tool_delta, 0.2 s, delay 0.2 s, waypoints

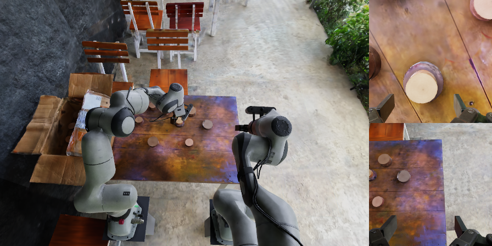R 329 892 487, 2 89 46, 100 -1 -4, 88. L -33 1225 741, 0 100 0, -45 0 -89, 88. Camera 1277, 1 86 50, 100 -1 0

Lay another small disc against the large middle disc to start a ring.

L510495516500501499499
